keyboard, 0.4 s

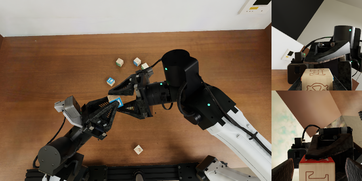R -48 417 139, -95 29 -7, 29 81 -51, 59. L -57 414 135, 71 -40 58, 31 -56 -77, 31. Camera 787, 1 93 37, 100 -1 0

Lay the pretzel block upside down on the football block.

L> x11
